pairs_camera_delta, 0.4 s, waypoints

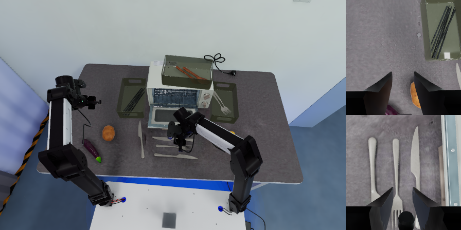R 17 129 937, -36 46 81, 11 -84 52, 29. L -406 -52 882, 1 5 100, 100 5 -1, 35. Camera 939, 2 -52 -85

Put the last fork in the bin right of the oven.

R: position x=-13 y=+29 z=+23 rotation rx=+0.0 ry=-0.7 rz=-2.5 grip=+1 | L: position x=+0 y=+0 z=+0 rotation rx=+0.0 ry=+0.0 rz=+0.1 grip=+1
